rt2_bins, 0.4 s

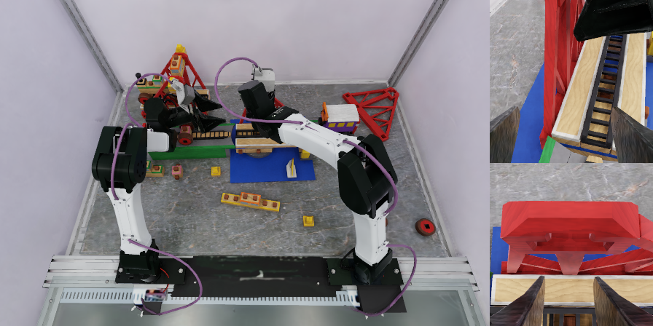R 477 -12 164, 87 3 -48, 1 -100 -5, 32. L 464 114 165, 25 -96 9, -97 -26 0, 60. Camera -110 4 850, 49 3 -87, 1 -100 -3

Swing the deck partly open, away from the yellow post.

0 128 128 128 127 128 128 161 128 128 128 128 128 128 76
